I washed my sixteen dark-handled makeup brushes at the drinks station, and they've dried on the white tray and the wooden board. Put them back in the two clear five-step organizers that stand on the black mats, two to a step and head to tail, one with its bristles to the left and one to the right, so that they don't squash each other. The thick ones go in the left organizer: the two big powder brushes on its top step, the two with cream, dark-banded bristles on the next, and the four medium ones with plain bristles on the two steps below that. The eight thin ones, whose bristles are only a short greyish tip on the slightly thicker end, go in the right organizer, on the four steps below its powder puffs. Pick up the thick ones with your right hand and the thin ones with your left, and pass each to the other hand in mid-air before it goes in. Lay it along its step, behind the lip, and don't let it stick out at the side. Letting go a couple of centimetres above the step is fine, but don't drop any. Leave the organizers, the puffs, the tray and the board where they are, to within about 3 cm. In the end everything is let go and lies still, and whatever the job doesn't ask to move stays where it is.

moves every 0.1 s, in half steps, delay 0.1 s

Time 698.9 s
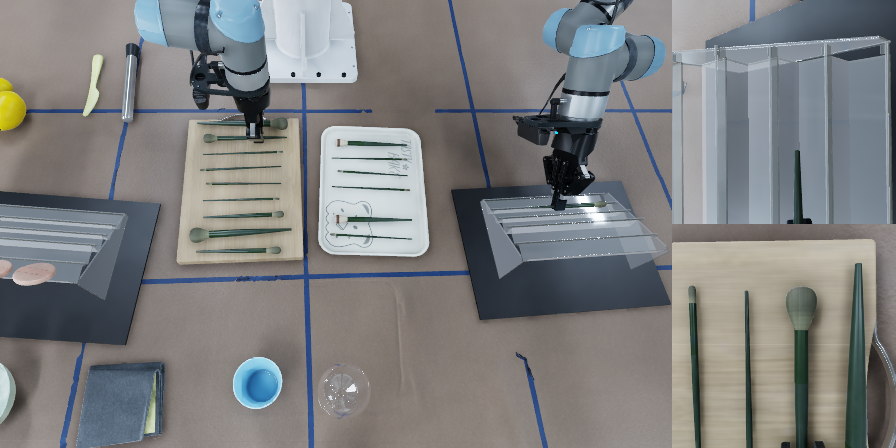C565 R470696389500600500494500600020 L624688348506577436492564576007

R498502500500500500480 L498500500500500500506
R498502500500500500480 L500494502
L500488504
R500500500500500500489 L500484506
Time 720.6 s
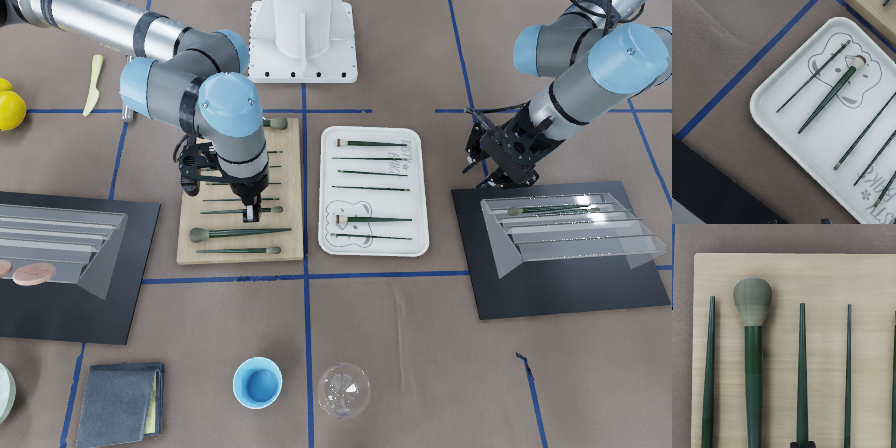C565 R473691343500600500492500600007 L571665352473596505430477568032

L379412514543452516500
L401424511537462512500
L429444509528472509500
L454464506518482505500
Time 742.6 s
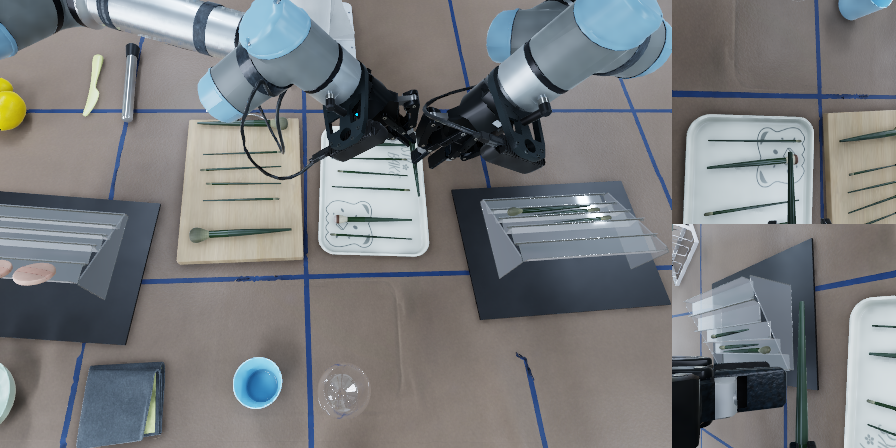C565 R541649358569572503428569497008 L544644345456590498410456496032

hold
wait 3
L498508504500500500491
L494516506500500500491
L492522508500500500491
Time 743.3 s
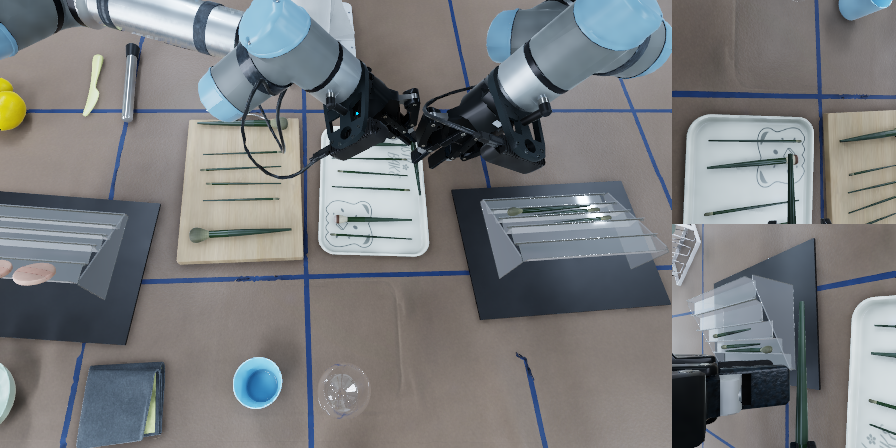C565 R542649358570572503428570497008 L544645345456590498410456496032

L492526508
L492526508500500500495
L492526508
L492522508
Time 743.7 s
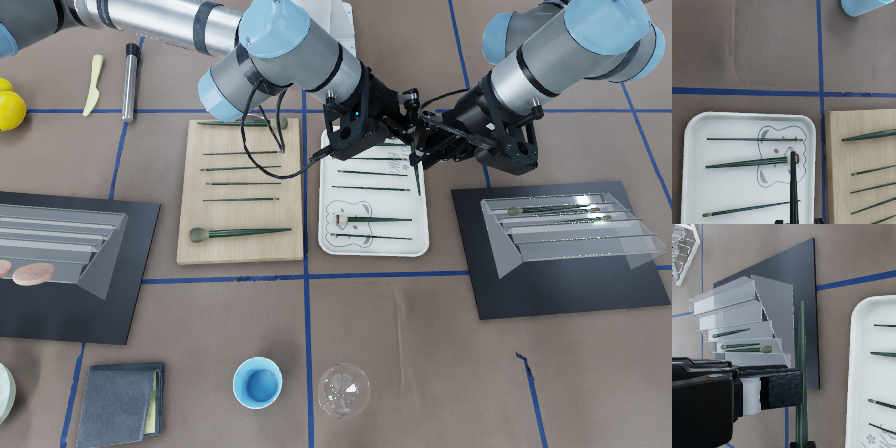C565 R541649358570572503428570497008 L543647346456590498410456496023

L492518508
L494516506
L496510504500500500477
L498508502500500500477
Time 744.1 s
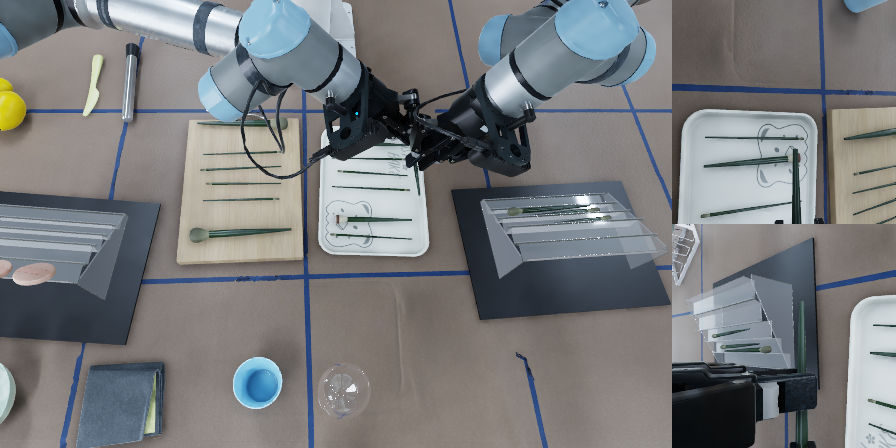C565 R541649358570572503428570497008 L542650346456590498410456496023

L498504500500500500477
hold
R500500500500500500519 L498502500500500500485
R500500502500500500519 L498500500500500500493
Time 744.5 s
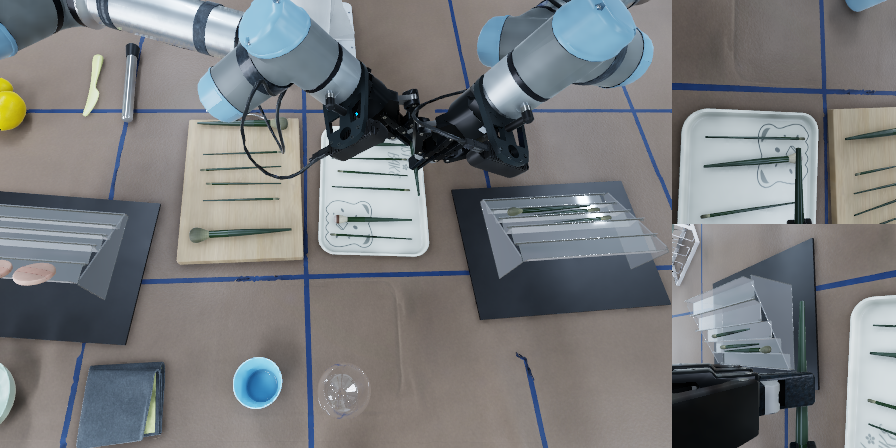C565 R541649358569572503428570497008 L542650346456590498410456496007

R500500502500500500519 L498500500500500500493
R500500502500500500519 L498500500500500500493
R494492500500500500515 L502494500
R486484499 L506486500
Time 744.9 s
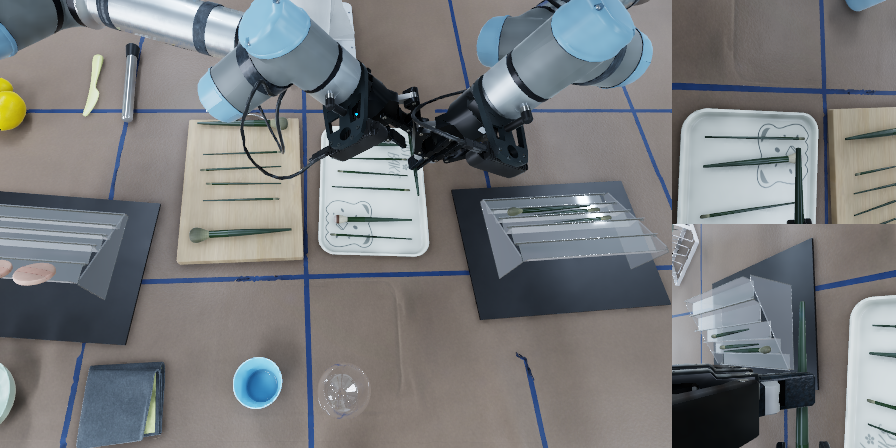C565 R541649358569572503428569497026 L541650346456590498410456496007

R480476499 L510476500
R474472499 L514464501
R478476499 L514470501
R486484499 L512478501
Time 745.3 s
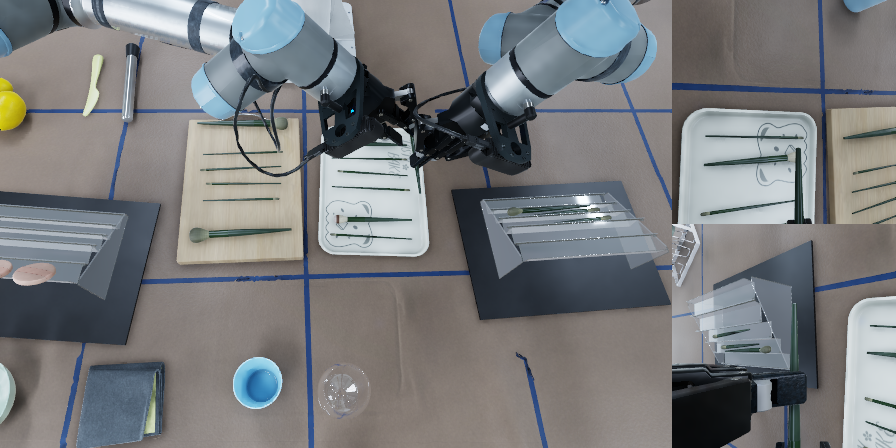C565 R539647358569572503428569497027 L542648347456590498410456496007

R492490500 L508486500
R496494500 L506492500
R498496500 L504494500
L504496500
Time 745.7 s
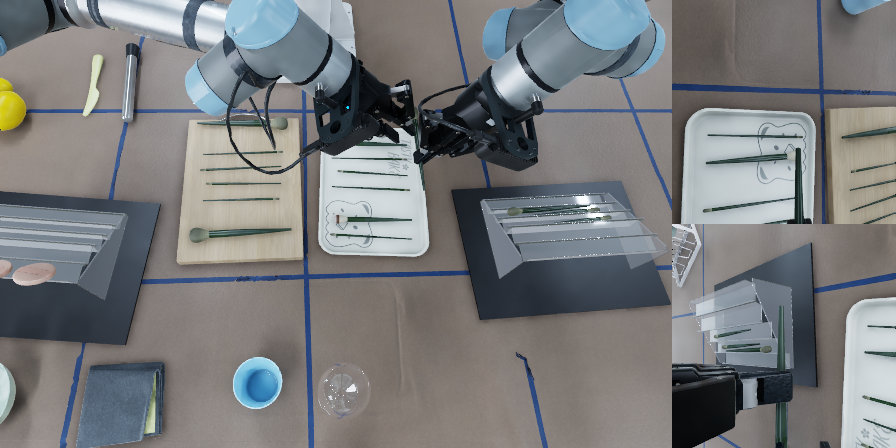C565 R538645358569572503428569497027 L543646347456590498410456496007

hold
hold
hold
hold
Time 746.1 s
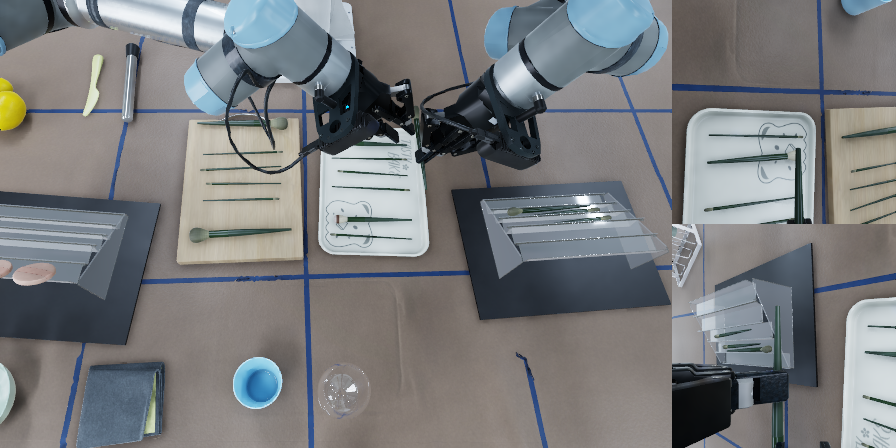C565 R538645358569572503428570497027 L543646347456590498410456495007

L502504498
L514512495502492498493
L531522490506480496493
L555536485508466492493
L579548480510452491493
L603558475513438489493
L625568474515426487493
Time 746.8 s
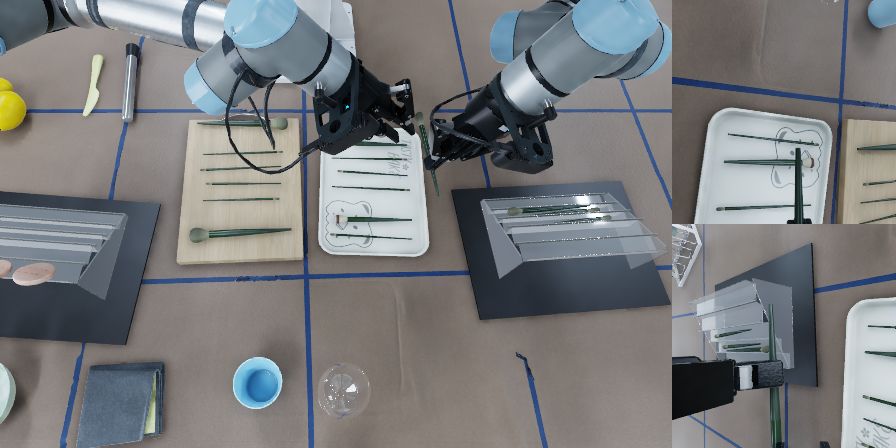C565 R538645358569572503428570497027 L549650345459591496410459483007

L646574473517416485493
L663580476517406485493
L679582479515400485493
L689580483513396485493
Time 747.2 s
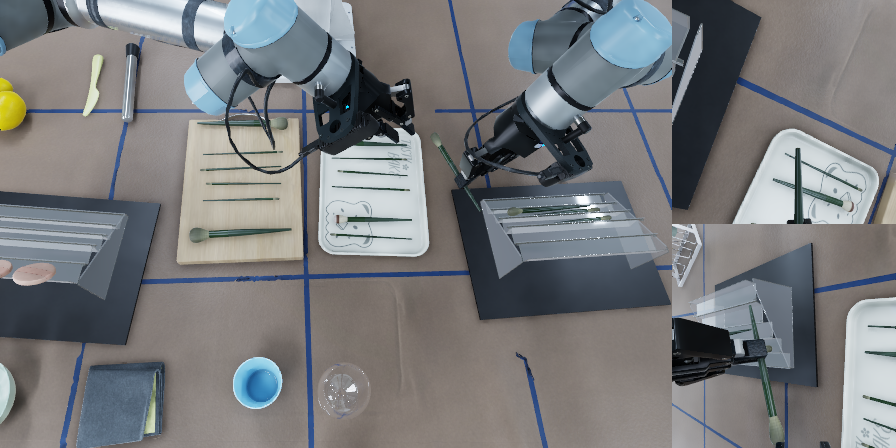C565 R538645358569572503428570497027 L566658342467594489419466452007

L697578488511392485493
L701574494509392486493
L702568498505394488493
L698560504503396488493
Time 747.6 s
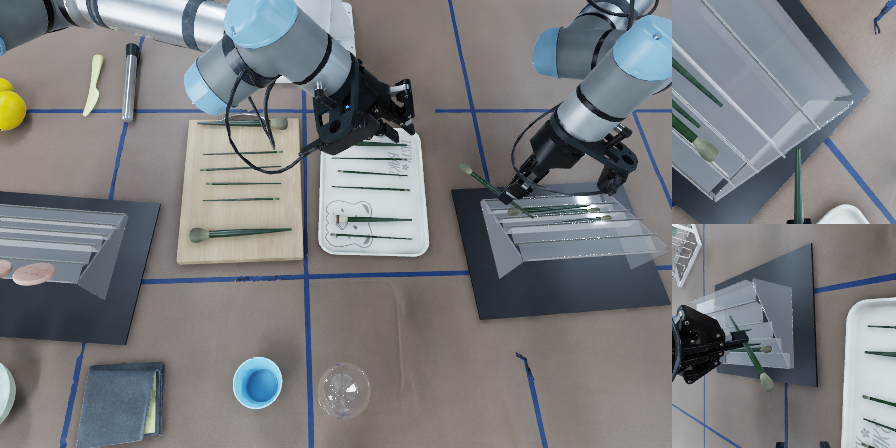C565 R538645358569572503428570497027 L589668341480596482446474420007

L690552509498402490493
L676544513497410490493
L658538514496420492493
L637530515496432494493
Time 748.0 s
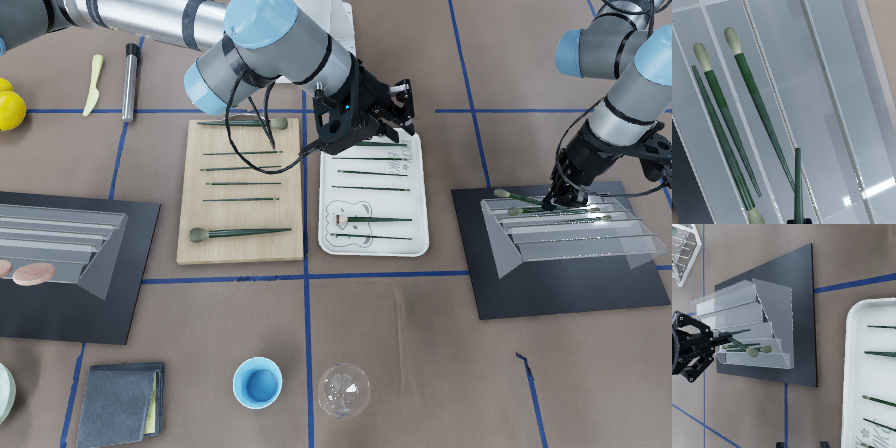C565 R538645358569572503428570497027 L612674341493597477482476404007

L611522514496444496493
L582516510496460496493
L552510507496474498493
L530506503498486498493
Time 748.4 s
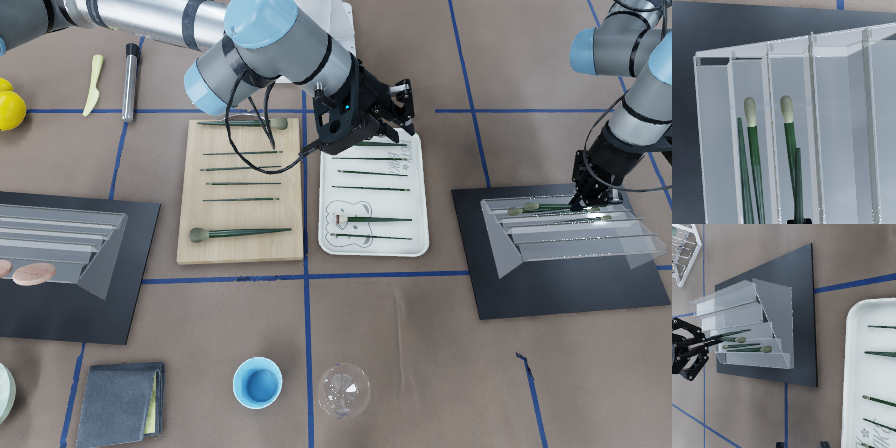C565 R538645358569572503428570497027 L626677343501597475506475403007

L516504501498492500493
L508502500
L504502500
hold
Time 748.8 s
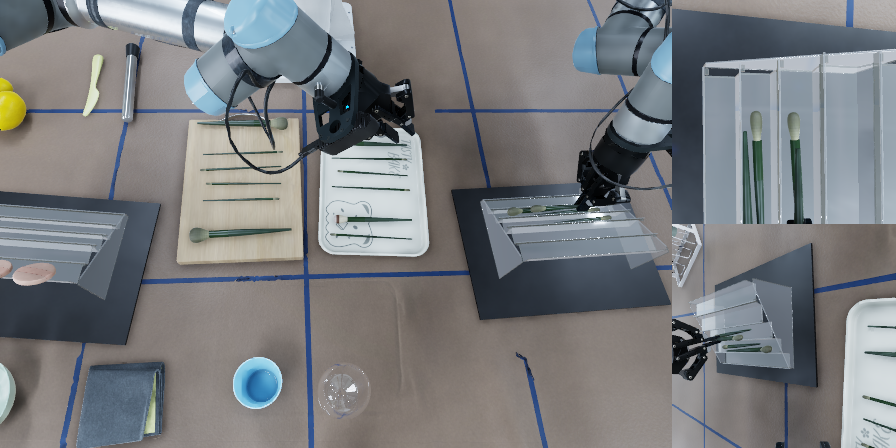C565 R538645358569572503428570497027 L628678343503597474510474404007

hold
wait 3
R502504498502502502500
R506516492508508504500
R513536485515520511500
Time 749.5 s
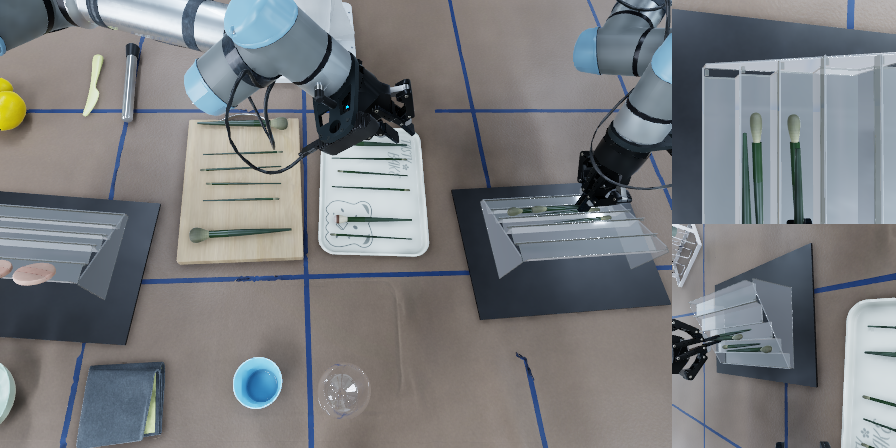C565 R538645358569572503428569497027 L629678343503597474511474404007

R519558475525534519500
R526580465535548528500
R530600459542562534500
R530616453548574540500
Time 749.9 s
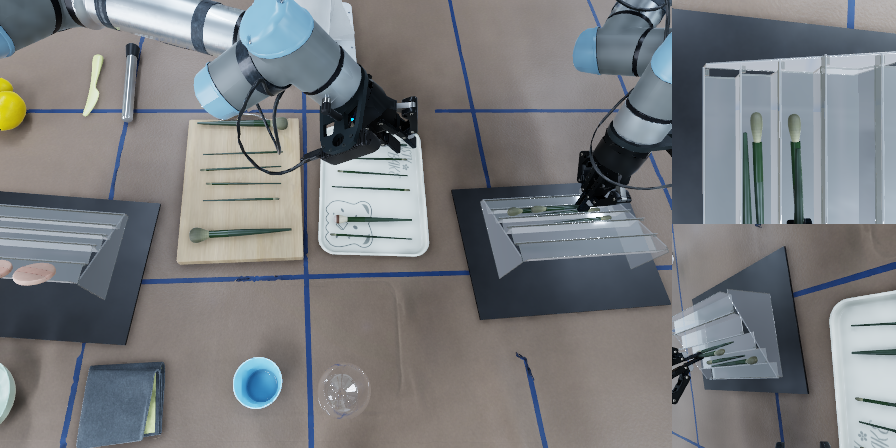C565 R540651355565576502424564513027 L629678343503597474511474404007

R528626453552586545500
R522632455552594549500
R516634459549602553500
R506630464545606554500
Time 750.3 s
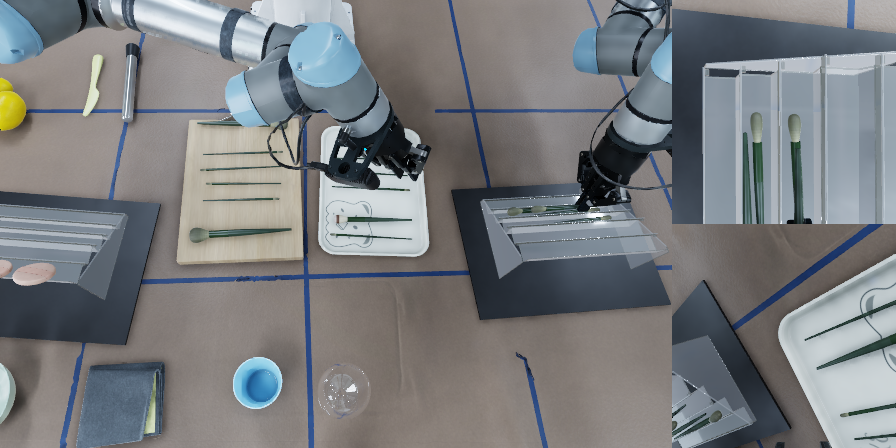C565 R543666349550587500425543550027 L629678343503597474511474404007

R497622470541608554500
R489610477535608554500
R483598483527604551500
R477584489522598549500
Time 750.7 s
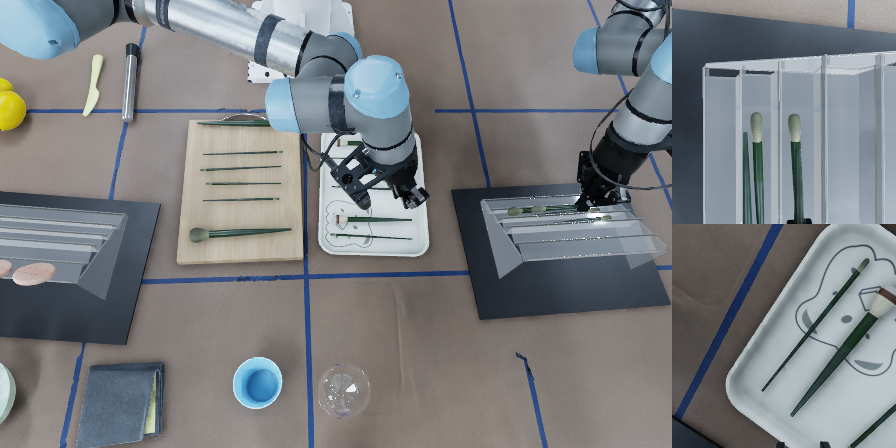C565 R543681345528596499449516585027 L629678343503597474511474404007

R474568495516588545500
R474554499510576541500
R476540503506562532500
R482528503505546524500
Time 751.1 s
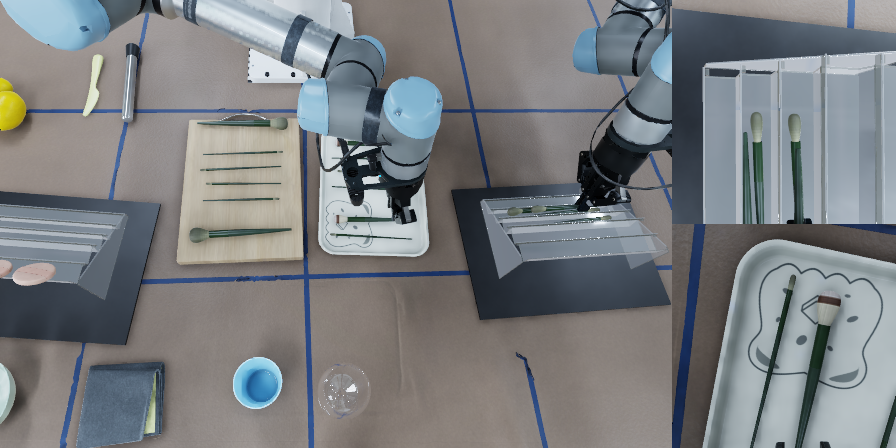C565 R540690344509600499483502598027 L629678343503597474511474404007

R488516503503530516500
R492508502502516510500
R496504502500508506500
hold
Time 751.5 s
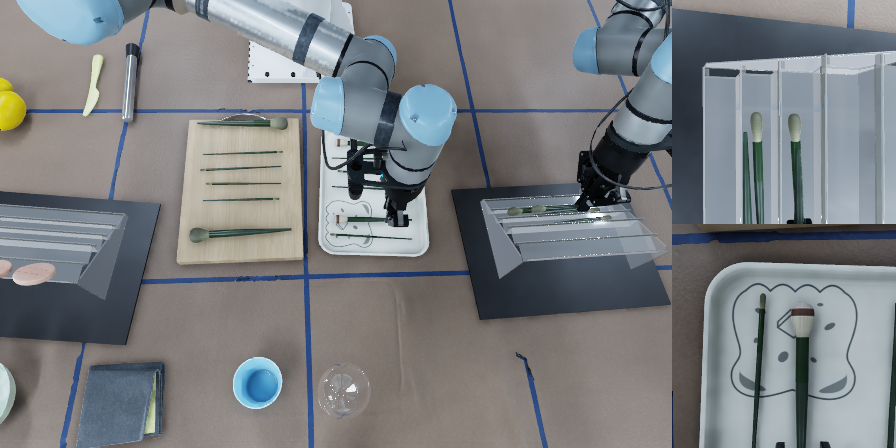C565 R539693344501600500498500600027 L629678343503597474511474404007

hold
hold
hold
hold
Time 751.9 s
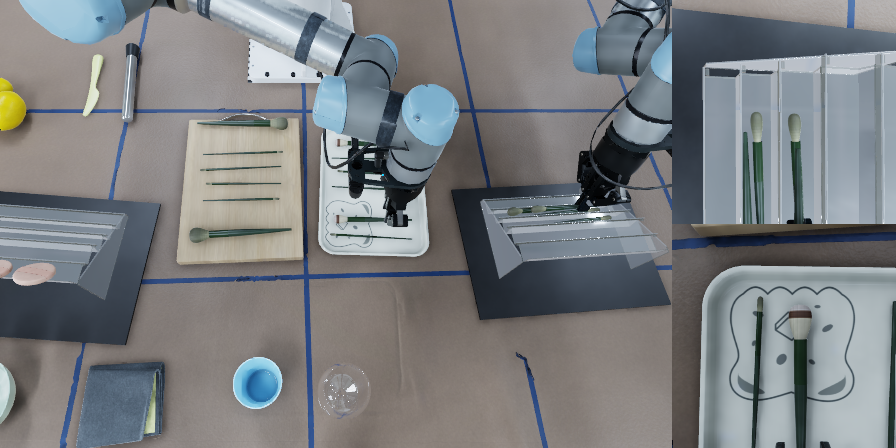C565 R538693344499600500499500600027 L629678343503597474511474404007

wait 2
R502512500500500498495 L498510498
R502522500500500498495 L496518496
R500524500500500498495 L496520496
R500530500 L496526496
R500530500 L496528496
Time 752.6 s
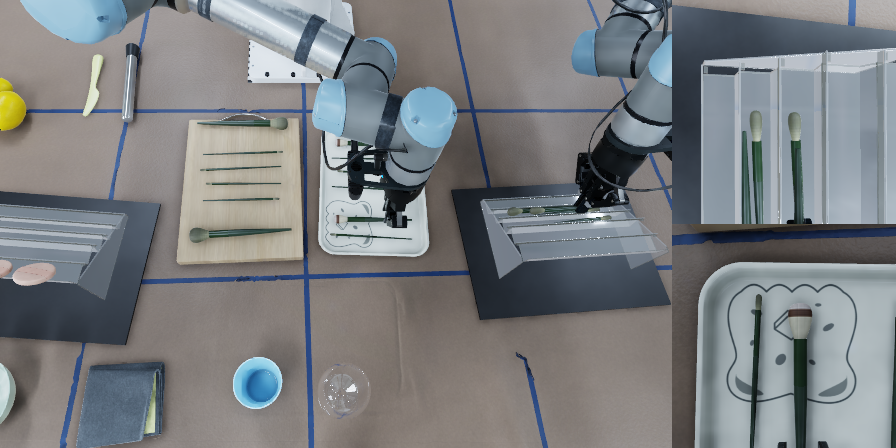C565 R538695344500600500499500600023 L628679343502597474511474404007

R500528500 L496526496
R500524500 L498522496
R500518500 L498520498
R502512500 L500514498
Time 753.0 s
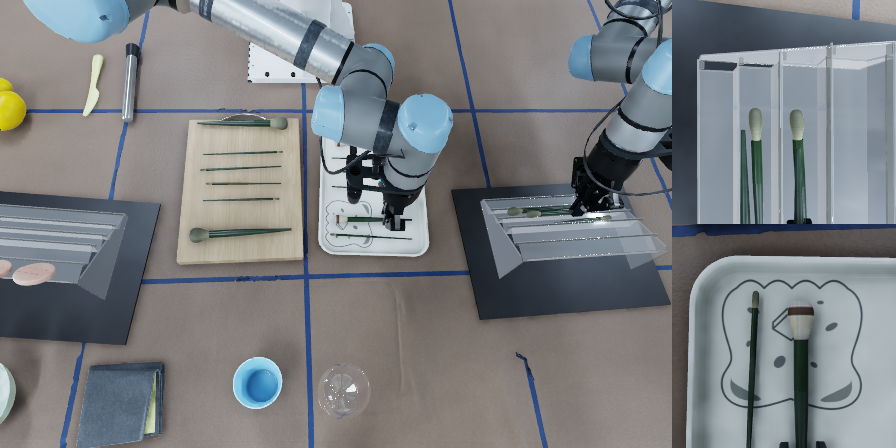C565 R538698344500600500499500600022 L628682343502597474511474404007

R502508500 L500510500
R502504500 L500506500500502500514
L500504500500502500506
R500502500500500500478 L500504500500502500506
